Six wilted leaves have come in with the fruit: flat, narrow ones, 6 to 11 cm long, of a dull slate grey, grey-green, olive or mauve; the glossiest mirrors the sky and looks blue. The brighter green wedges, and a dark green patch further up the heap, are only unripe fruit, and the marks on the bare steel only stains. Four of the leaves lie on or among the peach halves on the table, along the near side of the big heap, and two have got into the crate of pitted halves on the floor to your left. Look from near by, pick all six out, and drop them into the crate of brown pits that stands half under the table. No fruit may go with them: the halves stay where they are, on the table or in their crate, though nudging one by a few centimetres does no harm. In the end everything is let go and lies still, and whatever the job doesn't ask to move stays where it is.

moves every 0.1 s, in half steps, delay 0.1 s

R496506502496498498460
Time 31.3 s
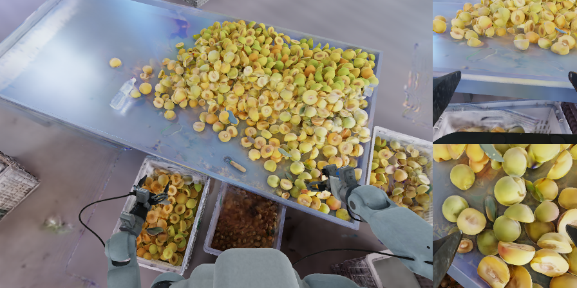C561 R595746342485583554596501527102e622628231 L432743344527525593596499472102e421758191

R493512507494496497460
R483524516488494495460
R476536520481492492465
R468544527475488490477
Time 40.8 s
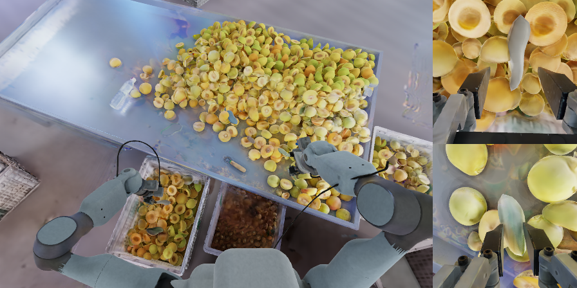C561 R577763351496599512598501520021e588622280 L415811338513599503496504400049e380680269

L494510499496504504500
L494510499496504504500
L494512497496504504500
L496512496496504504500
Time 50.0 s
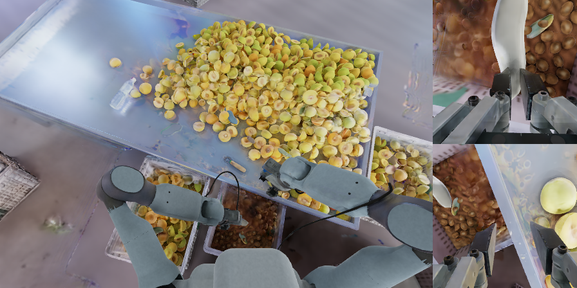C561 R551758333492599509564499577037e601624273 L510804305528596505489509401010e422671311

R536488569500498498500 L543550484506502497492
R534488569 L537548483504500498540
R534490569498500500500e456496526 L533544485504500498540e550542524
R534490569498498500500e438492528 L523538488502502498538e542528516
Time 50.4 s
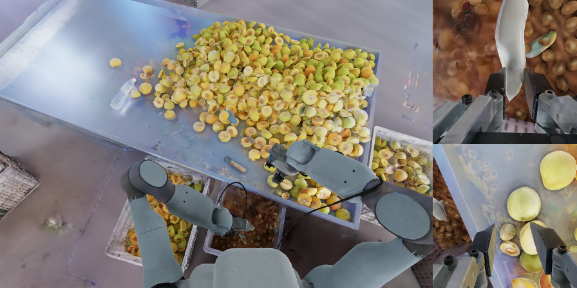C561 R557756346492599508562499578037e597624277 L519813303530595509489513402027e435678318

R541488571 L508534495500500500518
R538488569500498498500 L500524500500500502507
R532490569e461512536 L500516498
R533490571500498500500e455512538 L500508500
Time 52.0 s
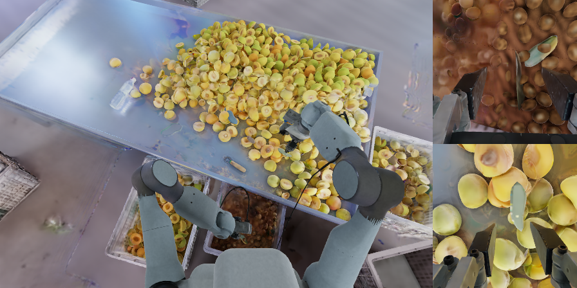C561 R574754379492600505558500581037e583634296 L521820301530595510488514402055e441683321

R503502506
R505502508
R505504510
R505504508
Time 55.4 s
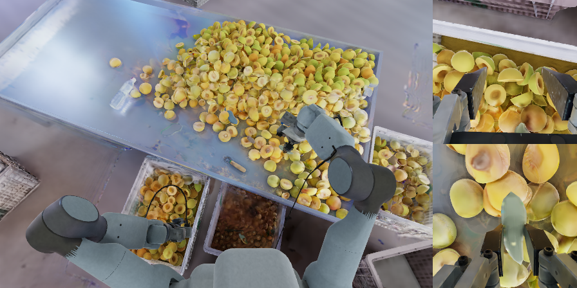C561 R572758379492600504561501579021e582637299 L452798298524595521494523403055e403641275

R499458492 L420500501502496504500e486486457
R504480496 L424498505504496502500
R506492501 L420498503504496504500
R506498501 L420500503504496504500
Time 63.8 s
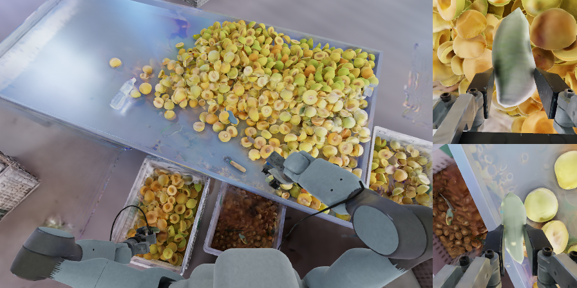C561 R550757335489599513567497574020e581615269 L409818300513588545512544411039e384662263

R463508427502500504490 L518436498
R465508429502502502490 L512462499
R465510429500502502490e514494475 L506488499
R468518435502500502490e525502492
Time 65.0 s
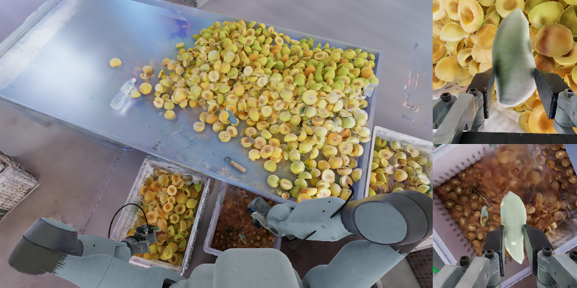C561 R533777304486597521572496570020e585624282 L411810300514588545512544411038e389653266

R484564457500500502490e519584601
R485566469501502506490
R494568478
R503572492500504500490e509594576
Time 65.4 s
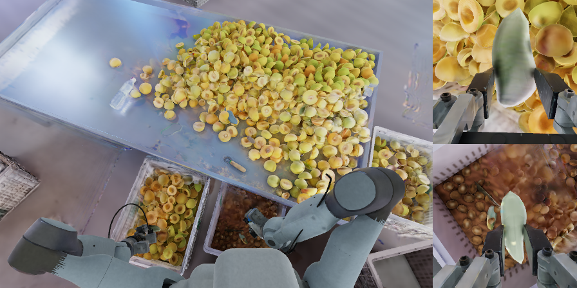C561 R531788300484596523572496569020e584636298 L411810300514588545512544411038e389653266

R506574503e526606570
R504574500498506504490
R507572507500506504490
R506546503e522564526
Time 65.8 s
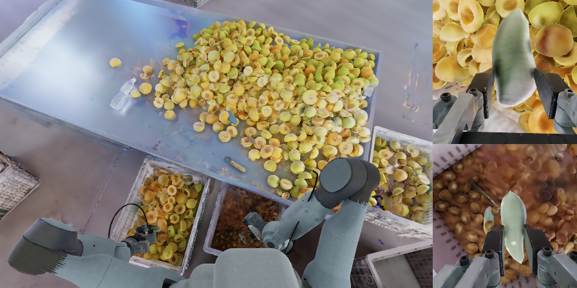C561 R531802301483595525574496568020e585654310 L411810300514588545512544411038e389653266

R506538501e532562519
R500540504502502502490
R502542504
R504536502500502500519e519550510
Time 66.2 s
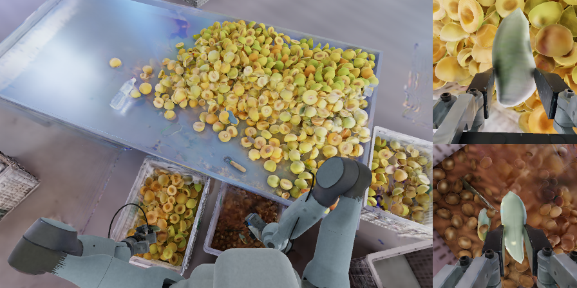C561 R532811302483595526574495567020e588666315 L411810300514588545512544411038e389653266

R502528502500502500519e529546505
R500522500498502502515
R498518500500502502505
R502512500
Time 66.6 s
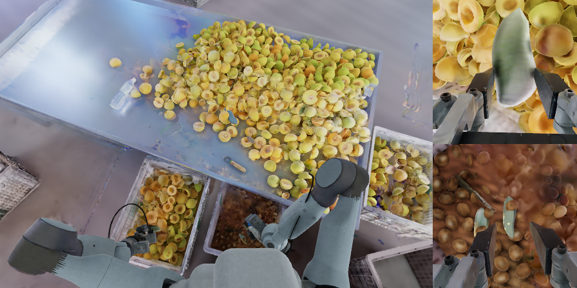C561 R533816302483595526575495567036e591673317 L411810300514588545512544411038e389653266

R502512498e518524498
R500512500e522524498
R498512500
R498510500
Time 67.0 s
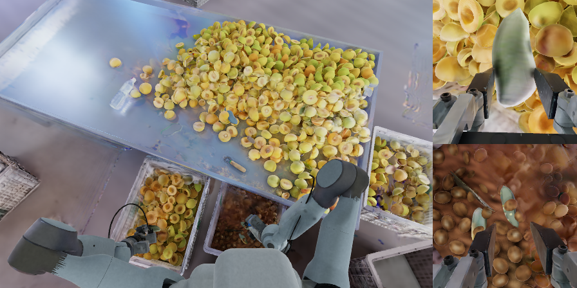C561 R533819302483595526575495566037e593677317 L411810300514588545512544411038e389653266

R498508500
R500506498
Re514510497
Re514508497
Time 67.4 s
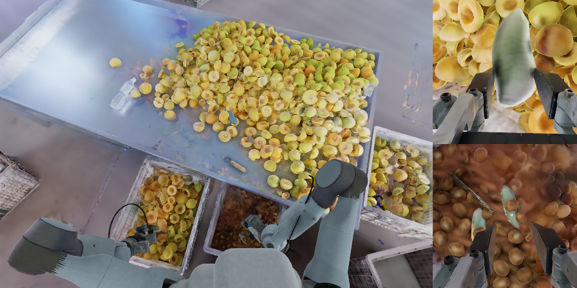C561 R533820302483595526575495566037e593679317 L411810300514588545512544411038e389653266

hold
hold
hold
R498492500 L506494499500502500490
R498484498 L512490499500506500490
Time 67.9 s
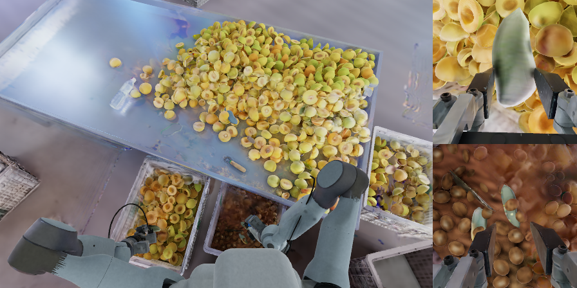C561 R533820302483595526575495566037e594678316 L412810300514588545512544411038e390652266

R500464496500498500500 L526478500500512502490
R499450492 L538470499500518504490
R497436490500496502500 L552462497500522504490
R497428488 L558456497500524504490
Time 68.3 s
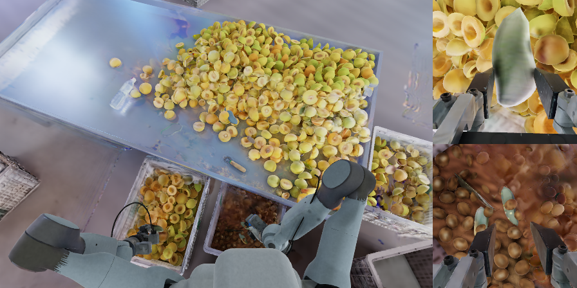C561 R533813301483595526574495567037e596673314 L417805300516589544502544410038e393648268

R497426490498496502500 L562454498502526504490
R495426488 L562456496503526506490
R496426496500496502500 L562462496501524506490
R496428500502494502500 L566468498500524504490
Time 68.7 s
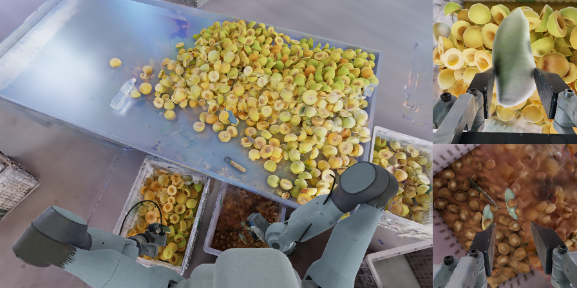C561 R533798299482595525573496568037e602659306 L429796299520589541485544412038e401640270

R497430516 L570478498500526504490
R498434524500496502500 L574488495500526504490
R499436538 L576496495500526504490e501506512
R502438548502496502500 L578500493500526504490e497512516
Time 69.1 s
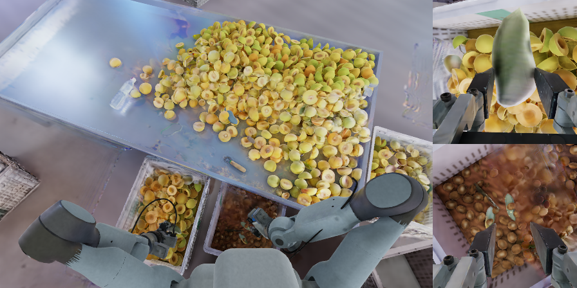C561 R533785302480595523571497571037e609647294 L442793299524589538468544416038e406636273

R501438550 L580500497500526502490
R503438552502498502500e516458438 L580502493500526502490
R501438550e509460441 L578502495500526504490
R505438552502498500500 L580502493498528504490
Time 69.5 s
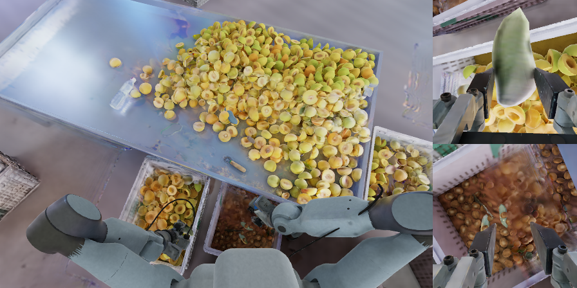C561 R533773310478595523568498573037e614639282 L457793298527590534452543424038e407639278

R505444554 L578502497498528502490
R501466538 L546502500500516500490e504514520
R499488516e481476488 L516500499500506500490e492508501
Re479478492
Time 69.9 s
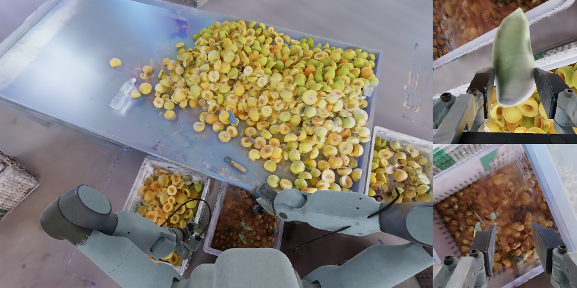C561 R533764318478595523568498573037e615634275 L469793297531591528441541431038e409642284

R504500500
hold
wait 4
R500494504500498502500 L508500501500502500490
R501488510 L516500503500506502490
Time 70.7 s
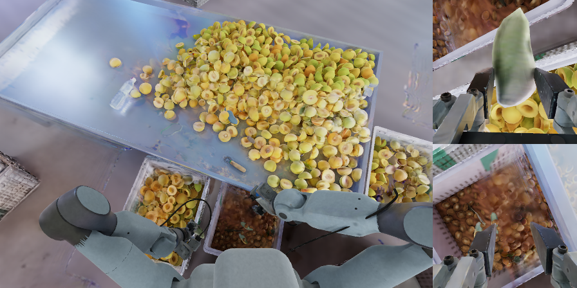C561 R534764318478595523568498574037e613632274 L469793298531591528441542431038e409642284

R505480528e486478483 L532502503500512502490
R506474542500502504500e476472482 L549504506500516504490
R508478562 L561504508502520504490
R509484572500502504500 L571502510502524504490
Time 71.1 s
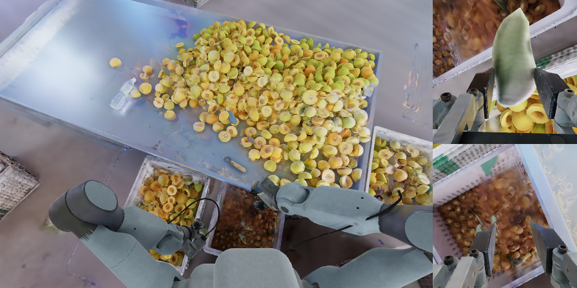C561 R534761323476594522567500574037e611629272 L476793299531591526434540437038e413643289

R507492576 L573504509501526506490
R507496580501504506500e460486522 L576504513502526504490
R507498580501502506500e448480525 L571510510502524504490
R513498581 L567516504500524504490
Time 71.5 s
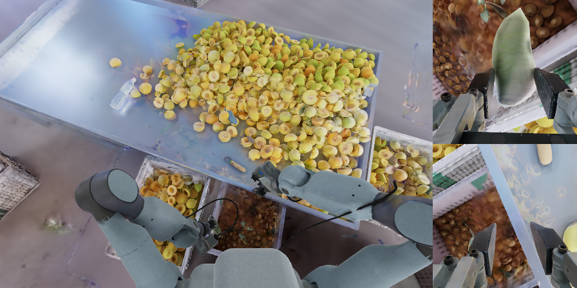C561 R534759337472594521567503574037e607629276 L491794300532592521422538451038e425646299

R509498581500502504500 L564528498500524504490
R507500578 L560538495502524504490
R507498580500504504500e457500534 L555546487501524506490e553558551
R503498580501502506500e447496535 L553548483501524506490e542564546
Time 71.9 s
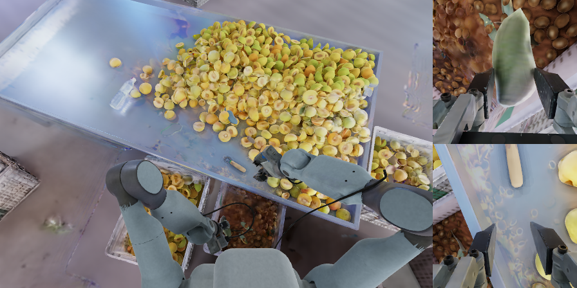C561 R536759352470593521568505573037e603630282 L503800299532593517413536466038e439652309

R511498581 L557548485500524504490
R513500581500502502500 L555550483498524504490
R507498580498502504500 L549548487500522504490e533566531
R505498580501502506500e469520539 L541546490500518502490e513572527
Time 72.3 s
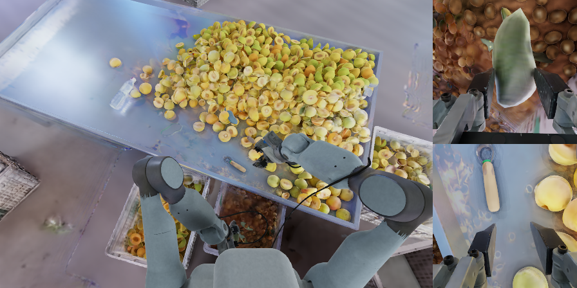C561 R537759367467592520568508573037e595632289 L514810296530595512407532482038e450663317

R505498582e465520539 L531542491498510500518
R511500579500502502500 L520538496500508502518
R513502579500502504500 L510528497500504502515e481552510
R511504575500502504500 L500522500500500500505e457554508
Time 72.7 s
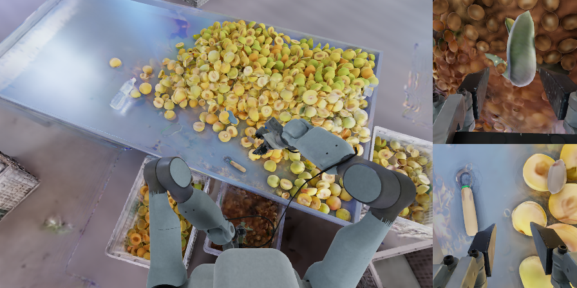C561 R538759383463591520568511572037e590638297 L519818295530595509405530491054e452674321

R507504550 L502512498
R506506542 L502506498
R505510538500500502500 Le470528499
R507512537 L500504500e460534500
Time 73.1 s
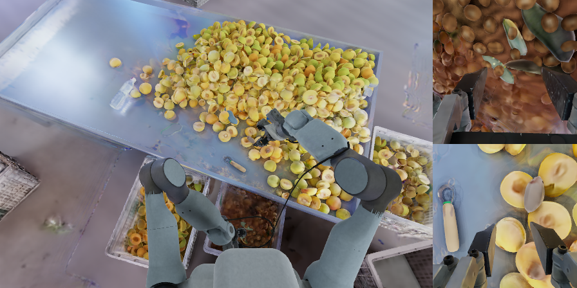C561 R539760391462590520568512572037e589643302 L519819295530595509405531490055e448679321

R507508532500500502500 L502504496
R504504526 L502502498
R506506522e489512511 Le472524497
R503506516500500502500 L496502502e461530495
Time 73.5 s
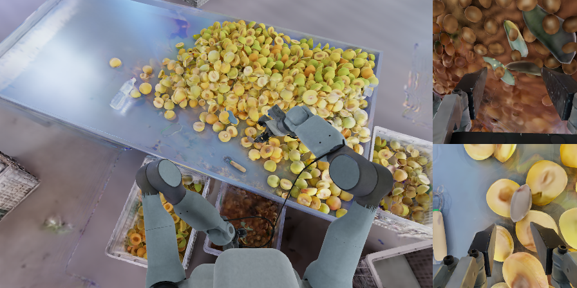C561 R541762397461590520568514572037e588647306 L519820295530595509406531490055e444683321

R505506514
R505504514
R505504514
R503504508 Le469528495
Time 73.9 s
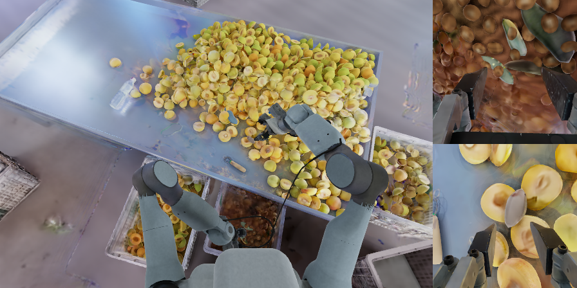C561 R541762399460590520568514572037e587649307 L519820294530595509406531490055e440685321

R503504506 Le465530493
R503504508
R503504506
R502502502
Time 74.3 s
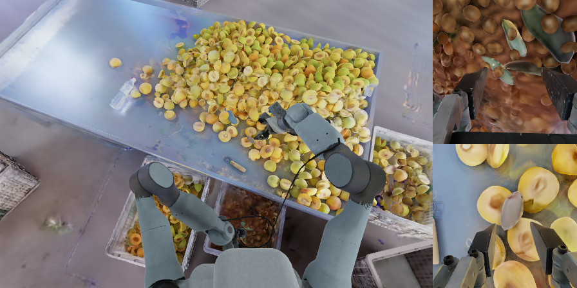C561 R541763401460590520568514572037e586650308 L519820294531595509406531490055e437688320

hold
hold
hold
hold
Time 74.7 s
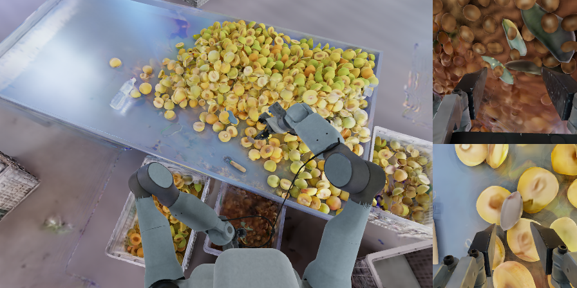C561 R541763401460590520568514572037e586651308 L519820294530595509406531490055e436689320

hold
hold
R498504502498504500505
R496508502496506502505
R494510503496506502500
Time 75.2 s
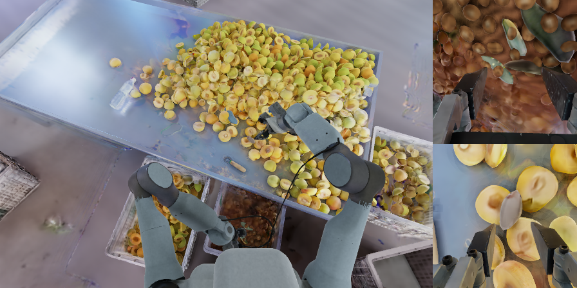C561 R541764401461590520569515571039e586651309 L519820295530595509406531490055e436689320

R496508502498506500500
R494508505498506500500
R492508503496506500500
R492510503496506500500
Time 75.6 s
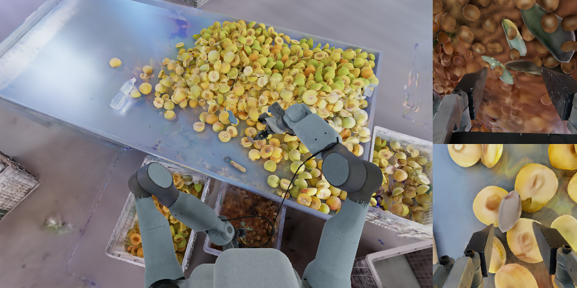C561 R541766401461590519572517567041e586652310 L519820295530595509406531490055e436689320

R492506505496506502500
R492506505496506502500
R494508505496506500500
R492508505496506500500e482504506
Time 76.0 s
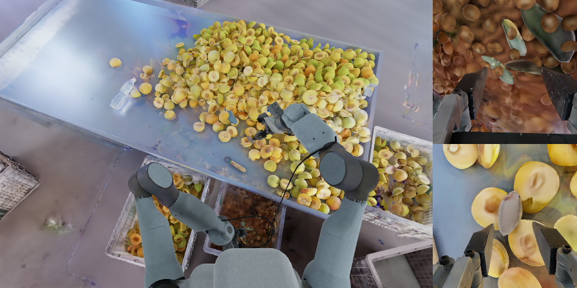C561 R540767402462591518575519563041e584654311 L519820295530595509406531490055e436689320

R492508505498506500500e484502505
R498510504498506500500
R498510502496508500500
R496510502496508500500
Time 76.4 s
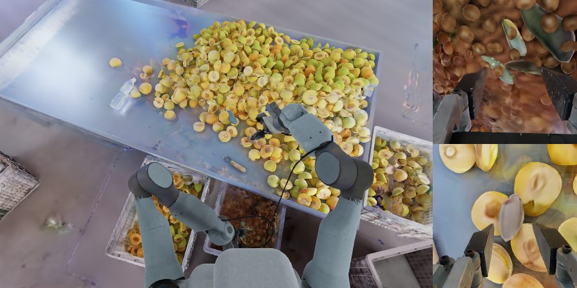C561 R539769402462591518579521558041e582655312 L519820295530595509406531490055e436689320

R494506503496506500500
R494508503496506500500
R492508505498506502500
R492508505496506502500
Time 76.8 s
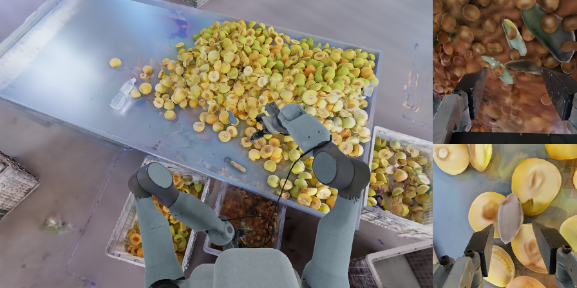C561 R538771403463591517581523554041e581656313 L519820295530595509406531490055e436689320

R494508503496506500500e484506505
R492508505498506500500e482504506
R496510504498506500500
R500510504496506500500
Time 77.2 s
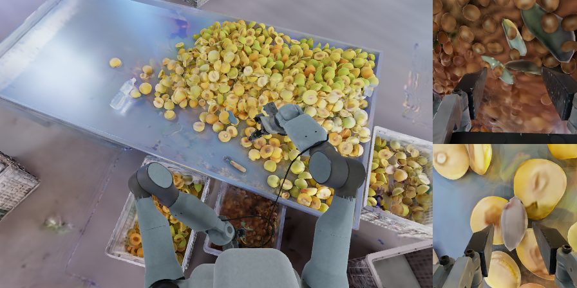C561 R537772403463591516583525550041e579658314 L519820295530595509406531490055e436689320

R498510502
R496508504
R496508504
R494510503
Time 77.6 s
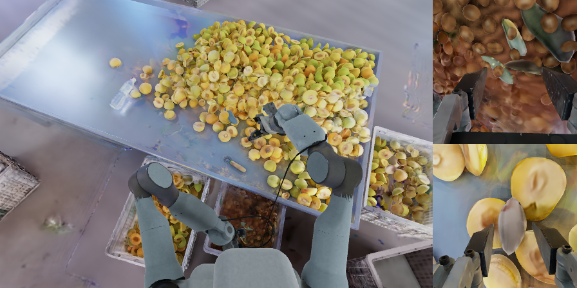C561 R537774404463592515584525548041e578659315 L519820295530595509406531490055e436689320

R494508503
R494508503
R494510503
R496508500
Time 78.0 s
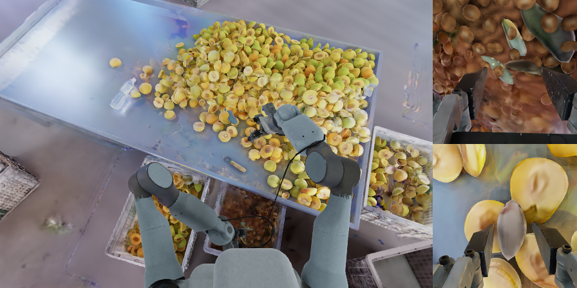C561 R536776404463592516584525548041e578661315 L519820295530595509406531490055e436689320

R496508500
R496508500
R494510501
R494512501
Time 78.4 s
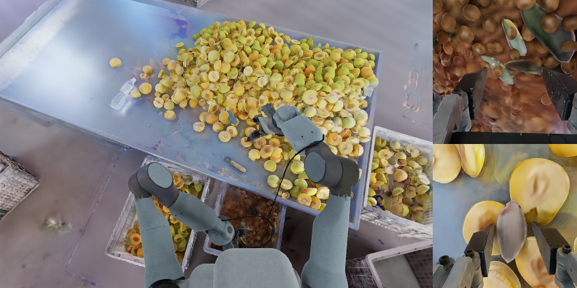C561 R536777405463592516584525548041e577662316 L519820295530595509406531490055e436689320

R494512501
R494512499
R494514499
R496516496
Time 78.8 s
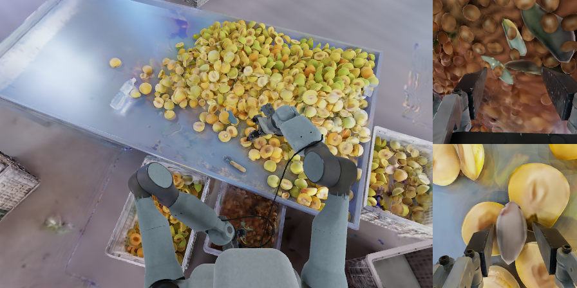C561 R535778406463591516584525548042e577663316 L519820295530595509406531490055e436689320

R500500500
R500500500500500500500
hold
R500504498
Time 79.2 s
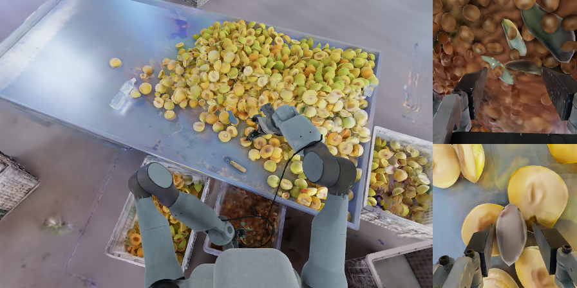C561 R535778406463591517584525549042e577663317 L519820295530595509406531490055e436689320

R500502496
R500502496
hold
hold
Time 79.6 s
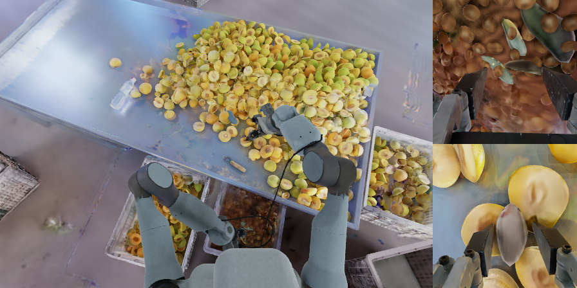C561 R534778406463591517584525549042e577663317 L519820295530595509406531490055e436689320

hold
R500504498500500500460 L498492500500500500540
R498504498500500500460 L494486503500500500540
R500504498500500500470 L488468505500500500536
R500502498500500500475 L480454506500500500517
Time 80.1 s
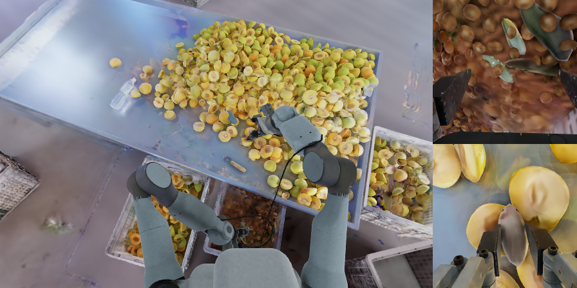C561 R534778406463591517584525549026e577663316 L518817295530595509405531489095e433686319

R500502498500500500475 L477440508500500500506e447456475
R500502498500500500475 L475434508e443452469
L477432508
L473432509
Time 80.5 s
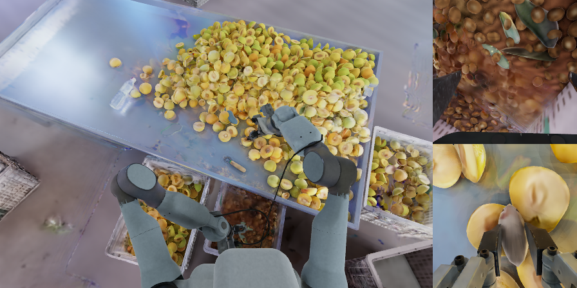C561 R534778406463591517584525549025e577663316 L513807296530595508405531489101e424678314

L463438511
L459444514
R508484495 L449452515
R513468493 L443456515
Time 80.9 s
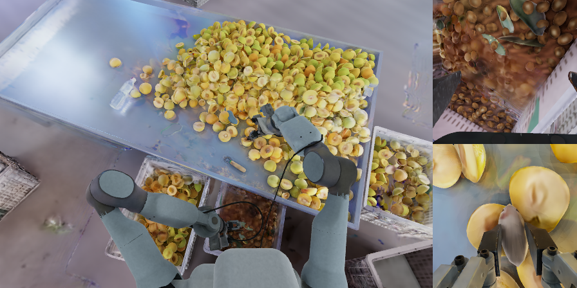C561 R534778406463591517584525549025e577662316 L505795298530595508406531490101e412667304

R515448491 L441458517
R511434491 L441460517
R505426489 L441460517
R501424486 L441458517
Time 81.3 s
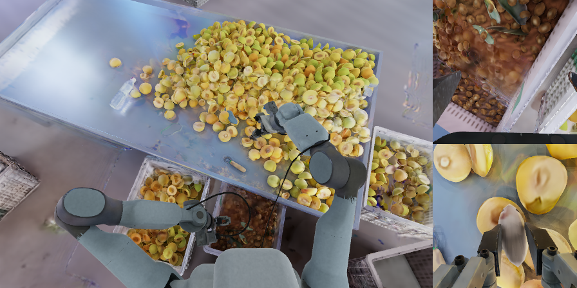C561 R537767402463591516584525548025e579655312 L492785302530595508405531490101e397661286

R499444490 L444458519
R500466496 L444458521
R500486498e488488495 L442458521
R500492504e484492499 L442458523
